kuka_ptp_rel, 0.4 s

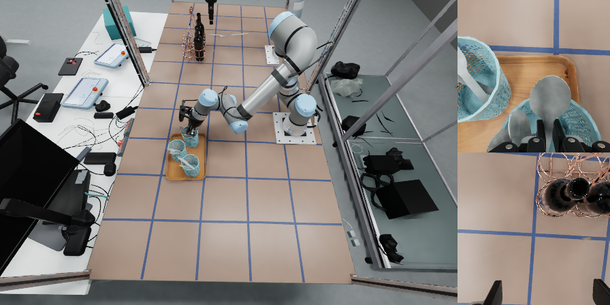R joints 91 -84 85 -95 -93 -4, 556 -245 325, 3 -4 -100, 7 -100 4, 88. L joints -63 -110 -112 -23 79 22, 650 505 110, 42 2 -91, 5 -100 0, 12. Camera 449 1137 1026, -3 -49 -87, -100 -1 4

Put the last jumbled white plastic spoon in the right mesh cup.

L: GRIP(0.1)
